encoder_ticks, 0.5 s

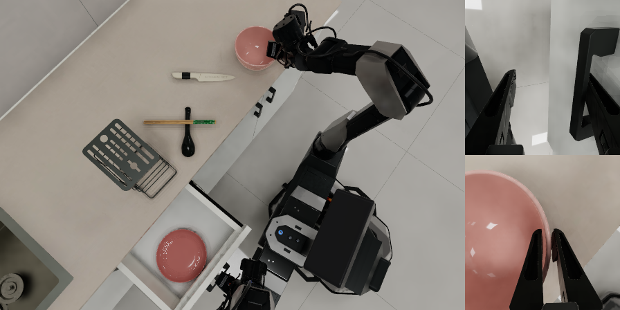R joints -16 85 -48 10 -22 40, 292 -492 69, 49 -54 -68, -84 -50 -21, 7. L joints -73 115 -8 -13 27 -156, 103 230 -148, 38 19 -91, 92 -18 35, 61. Camera 174 37 802, 11 -20 -97, -88 -47 0
1865,3019,1504,2162,1795,2498,7,1218,3354,1952,1904,2357,268,61

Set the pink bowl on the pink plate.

1865,3008,1350,2338,1796,2499,0,1218,3354,1952,1904,2357,268,60
